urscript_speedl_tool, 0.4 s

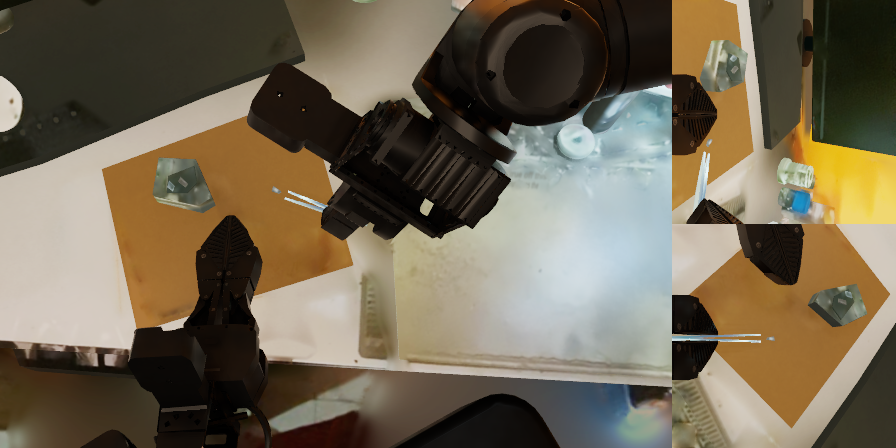R 4 708 239, -25 96 14, 47 0 88, 5. L -103 711 215, 1 35 94, 99 -11 3, 0. Camera 750, 0 95 30, 100 0 0

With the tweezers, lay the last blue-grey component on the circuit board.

speedl(in_tool([0.014, 0.003, 0.017, 0.01, 0.00, -0.02]), a=5) # right
rq_move(246) # right
speedl(in_tool([0.000, 0.000, 0.000, 0.00, 0.00, 0.00]), a=5) # left
rq_move(255) # left
